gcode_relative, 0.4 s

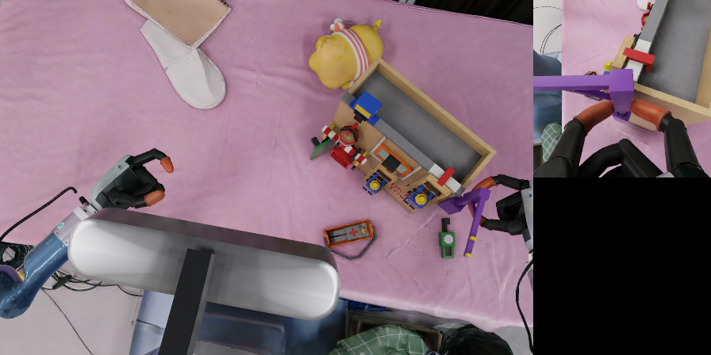R 409 -353 294, 10 70 -71, 99 -15 -1, 15, tips 28 106 110, 23 120 137, 4 69 73, -14 77 67, -32 79 67. L 334 159 311, 9 -91 42, 95 -4 -30, 36, tips -17 92 121, -3 123 150, 7 71 81, 25 77 72, 45 80 77. Camera 228 -36 1111, 18 4 -98, 20 -98 0

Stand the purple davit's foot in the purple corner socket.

T1 G91 G1 X0.0 Y0.2 Z-7.7 A0.0 B0.0 C0.0 S0.0
T2 G91 G1 X0.0 Y0.0 Z0.0 A0.0 B0.0 C0.0 S40.5
